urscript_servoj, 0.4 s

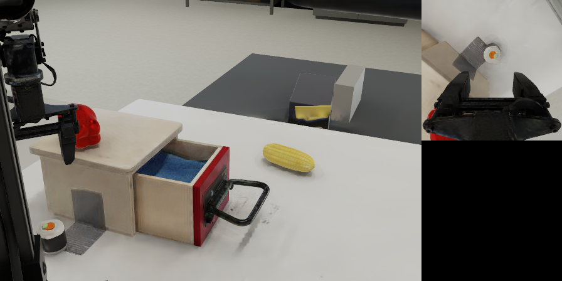R joints 41 2 22 -1 66 -7, 211 189 131, 0 0 -100, -76 66 0, 56. Camera -162 -201 399, 81 37 -45, 41 -91 0
servoj([0.7210, 0.0316, 0.3888, -0.0106, 1.1443, -0.1226])
rq_move(2)

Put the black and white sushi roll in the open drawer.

servoj([0.7293, 0.0925, 0.4946, -0.0111, 0.9731, -0.0463])
rq_move(0)
